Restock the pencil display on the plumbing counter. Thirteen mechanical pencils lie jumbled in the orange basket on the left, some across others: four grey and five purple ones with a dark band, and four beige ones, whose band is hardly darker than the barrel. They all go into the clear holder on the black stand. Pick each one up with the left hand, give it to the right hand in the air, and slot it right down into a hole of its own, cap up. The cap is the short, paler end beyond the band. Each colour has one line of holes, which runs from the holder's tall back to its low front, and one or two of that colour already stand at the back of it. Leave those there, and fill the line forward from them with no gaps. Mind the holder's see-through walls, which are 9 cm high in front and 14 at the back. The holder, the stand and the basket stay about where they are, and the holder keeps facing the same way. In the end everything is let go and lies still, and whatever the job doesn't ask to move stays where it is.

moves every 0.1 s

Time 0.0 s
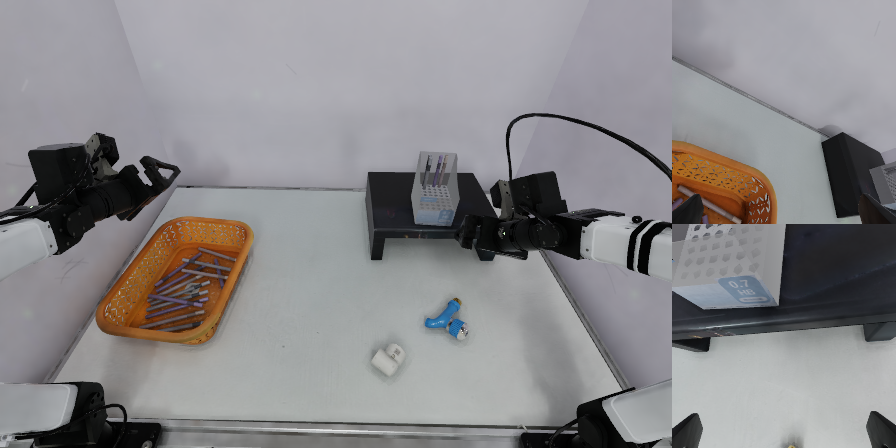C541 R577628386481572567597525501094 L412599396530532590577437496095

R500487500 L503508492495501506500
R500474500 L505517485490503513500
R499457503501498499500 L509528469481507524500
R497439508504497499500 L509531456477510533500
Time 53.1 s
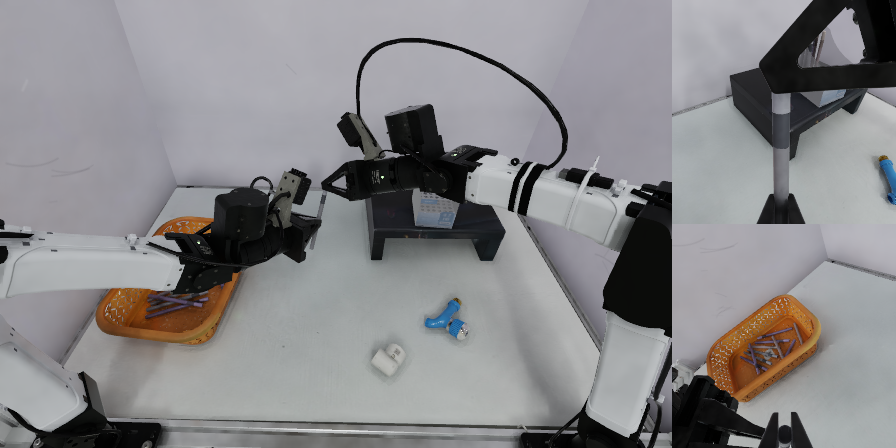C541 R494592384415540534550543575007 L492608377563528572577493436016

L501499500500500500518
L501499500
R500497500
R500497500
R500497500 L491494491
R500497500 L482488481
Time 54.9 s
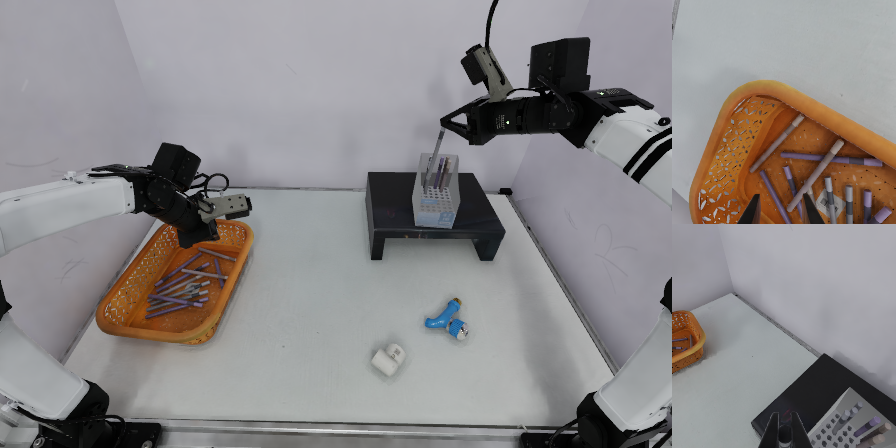C541 R552568408433536565570499572007 L430630389517588545529539412025

R518527552499495496494 L430522444464540517500
R511543542496495498494 L444514441466537509500
R507544526497496499494 L461513443470533502500
R506534520501496500494 L470515446473529498500
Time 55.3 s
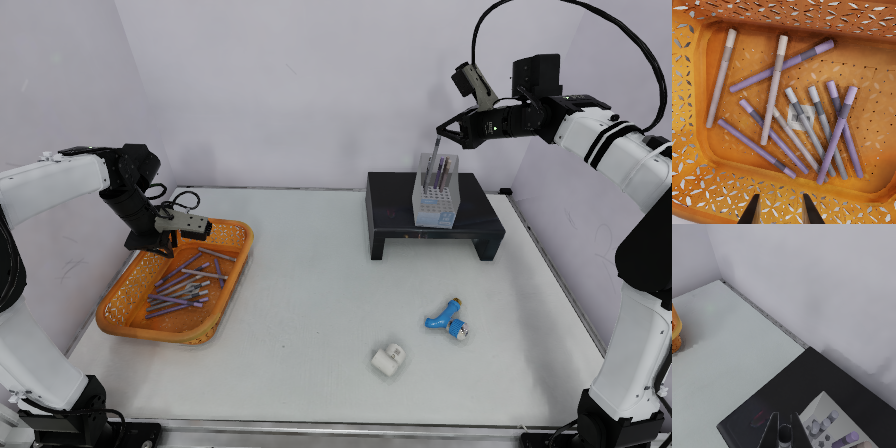C541 R555582422433541562568501573007 L410635378512598515498515401025

R507526514503497500494 L482521457479522496500
R508523512503497500494 L490524467484516496500
R510520508 L499518477489511496500
R510516506 L503514479491507496500
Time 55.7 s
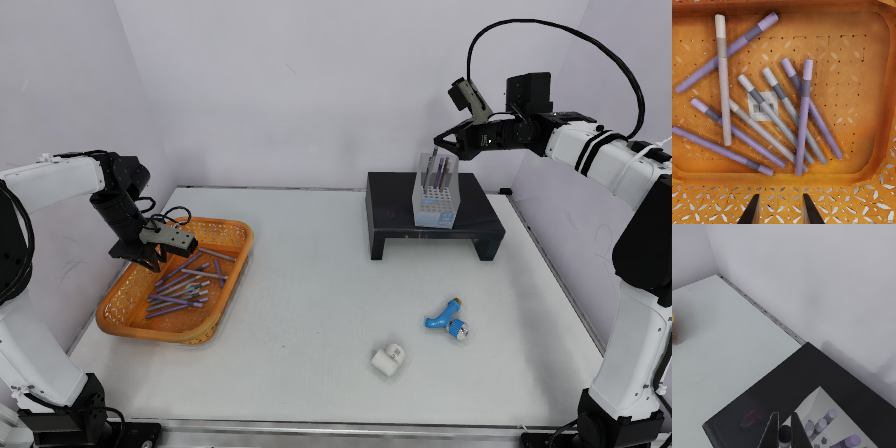C541 R556589424433541562567500574007 L406639373513599503484505401025

R509513504 L503509482492504496500
R508510503 L503507483493502496500
R506507502 L503506483493501496500
R506504502 L503507483493501496500
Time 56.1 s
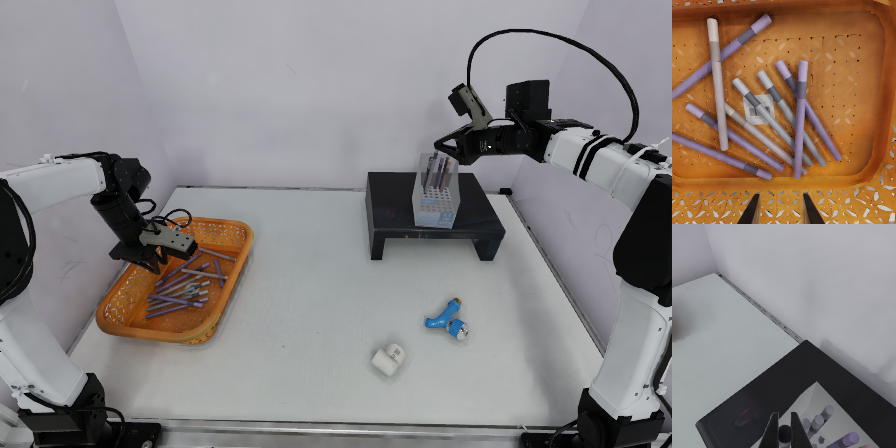C541 R556591425432540562567499574007 L406640372514599501482504402025

R506503501 L502506486494501497500
R506504501 L501503489495500498500
R506504501 L501501493496500498500
R506505501 L501500495
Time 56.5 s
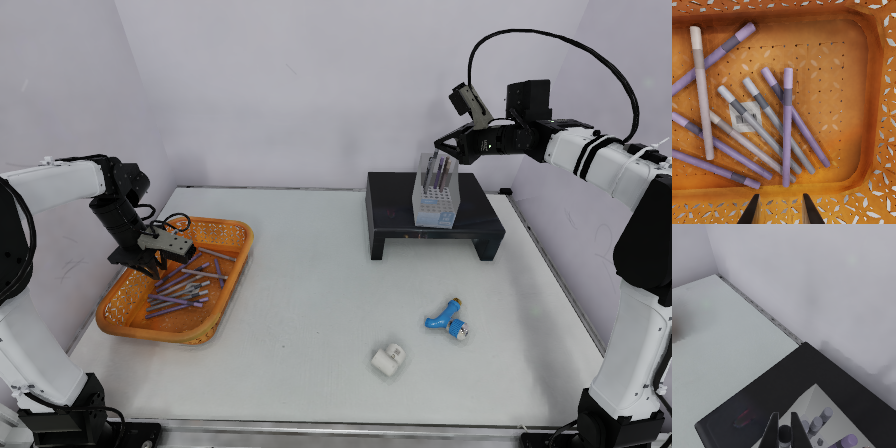C541 R557591425432539562567498575007 L407641369517599497482500402025

R506505501 L500501497
R503505500
R500505500
R499503499
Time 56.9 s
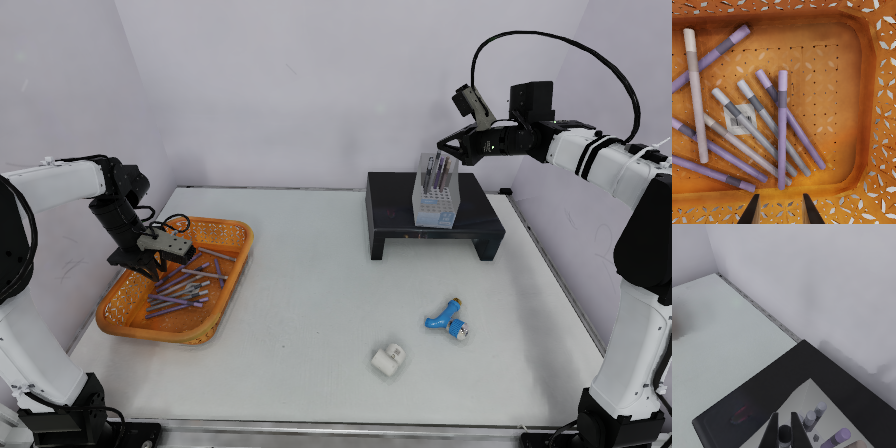C541 R558592425431539561566499575007 L407642369517598496482499402025

hold
hold
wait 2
R500505501 L500515500
R500509503498500500494 L500531499
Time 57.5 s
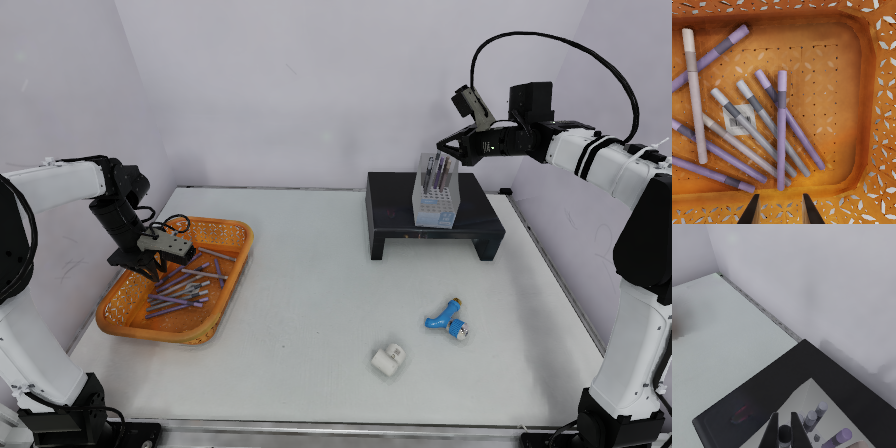C541 R558592425431539561566499575007 L407643368517598495482498402025

R500513504 L500542500501501501500
R500515505497500500494 L500543505503501501500
R500513505 L500533511506501501500
R500510504498500500494 L500525514507501501500
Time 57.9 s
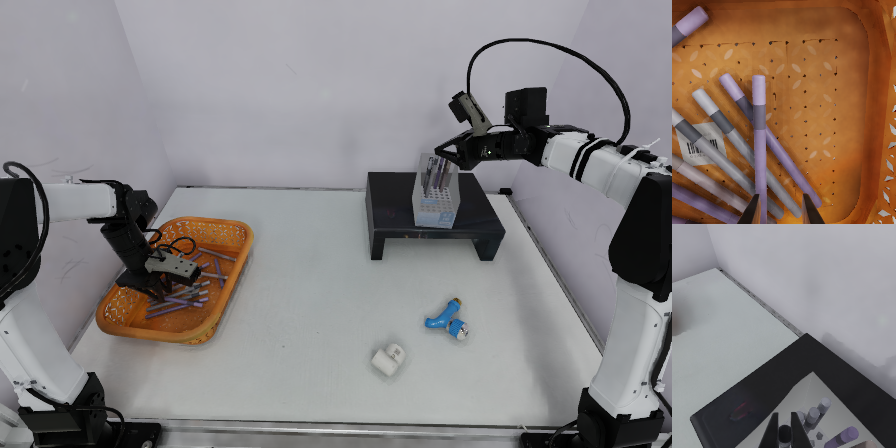C541 R558596426431541560566501575007 L407655365518598491482494402025

R500508503 L500520514507501501500
R501508503 L500519512506501501500
R501508503 L500516509505501501500
R501508503 L500513508504501501500
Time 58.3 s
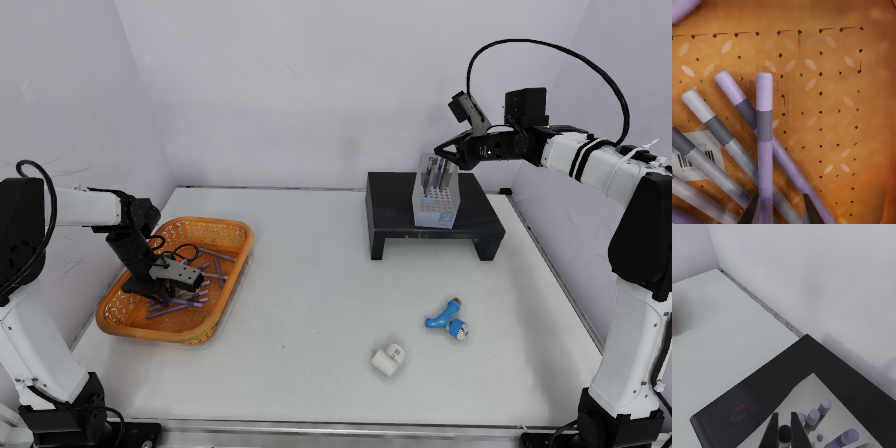C541 R558596426431541560565501576007 L407661366518598493482497402025

R501508503 L500507509504501501500
R501507503 L500505507503501501500
R501503501 L501503506503501501500
R501496499 L501502505
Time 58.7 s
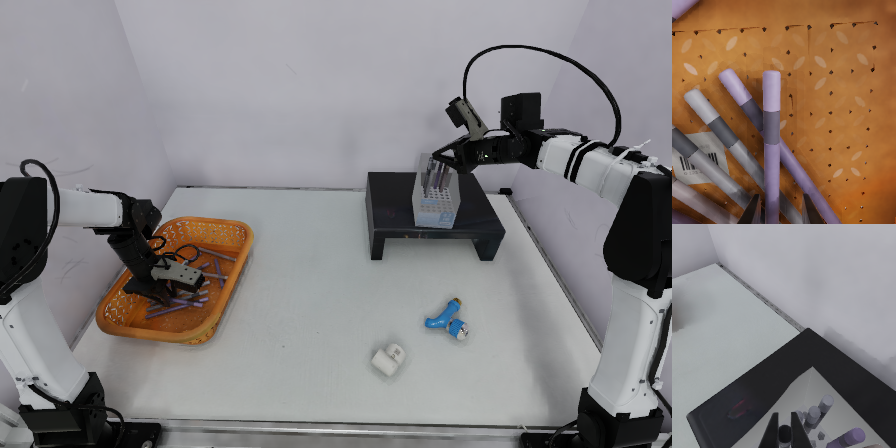C541 R558599427431542559565502576007 L407662367518598495482498402025

R501494499 L501502504
R501494499 L501501503
R501494499 L501500503
R501494499
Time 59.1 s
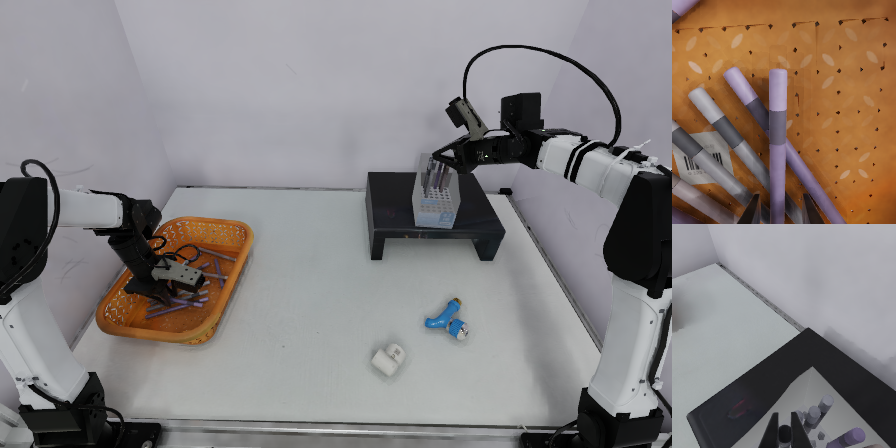C541 R558600427431543558565502576007 L407662368517598496482499402025

R501494499
R501494499
R501494499
R501493500
R501493500
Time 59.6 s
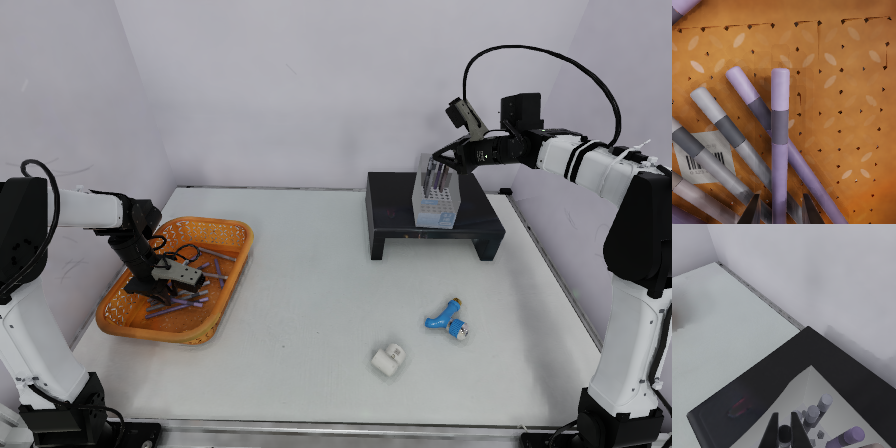C541 R558600427431543558566503575007 L407662368517598496482500402025

R500499500500500500494 L499499500500500500475
R500504501 L499499500500500500475
R500505501499500500494 L499499500500500500486
R500506502 L499499500500500500494
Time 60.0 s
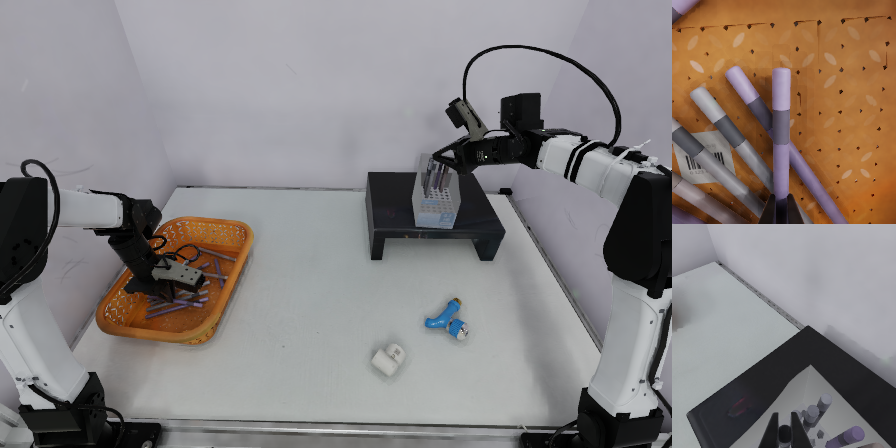C541 R558600427431543558566503575007 L407662368517598496482500402007

R500506502 L499499500500500500494
R500506502 L500497500500500500494
R500506502 L500483501
R500506502 L501468501
R500506501499500500516 L501441505
R500506501499500500516 L503418510502500498494
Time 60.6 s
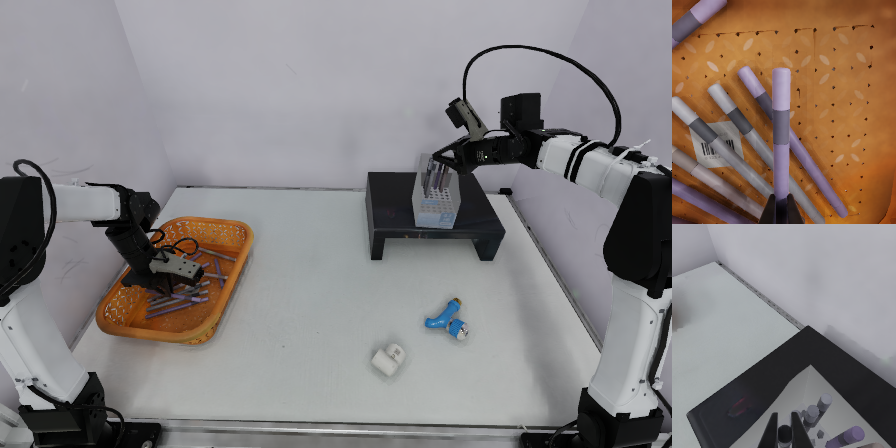C541 R558600427431543558566503575014 L406655370517598496482500402007

R500494501499500500514 L503404506504499493494
R499482501 L504402496504498487494
R495471496498499501526 L511410490503496483494
R491466492498499501526 L516415492503493481495
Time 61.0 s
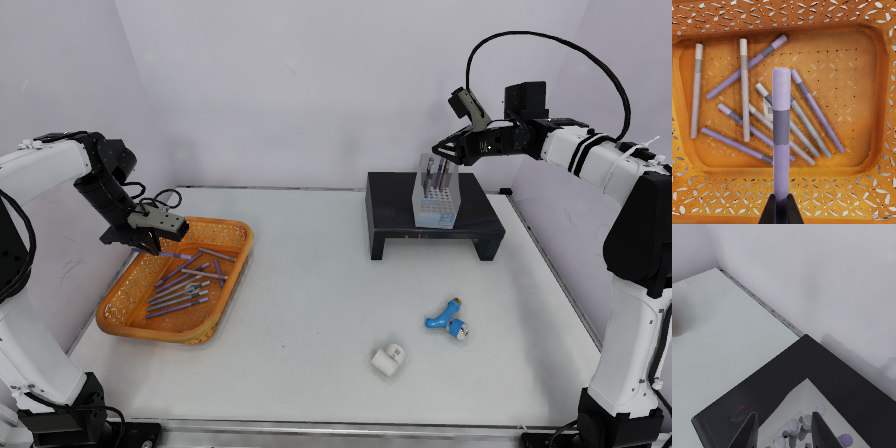C541 R558592427431542559566501575039 L407627375523597506483510402007

R482479480494498503517 L532431509507488486494
R473490470490497504500 L546444522511482490495
R462496457488497505500 L563461533514475491494
R453493446489496507500 L576468542518471490494
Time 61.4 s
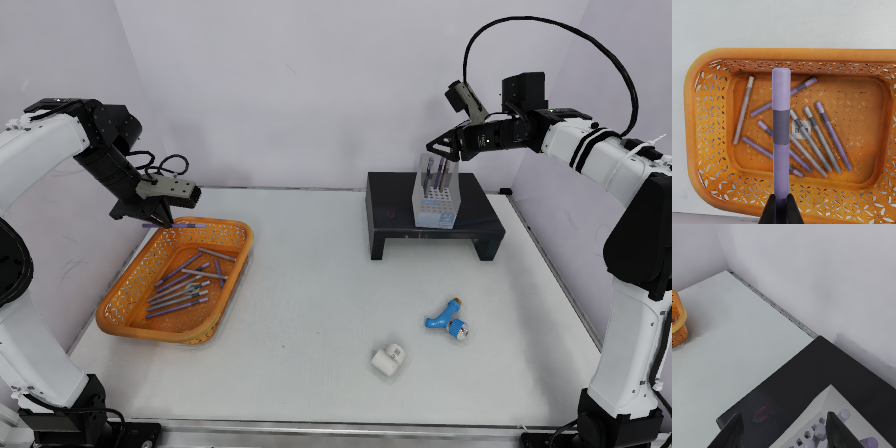C541 R552591421429544555565509576047 L420614380529594516494519402007

R448492437489495508500 L579471546523466485494
R448491436490496509500 L578472548525463481494
R449491440491497510500 L580476539524462473494
R448494442491497510500 L584476534524462466494
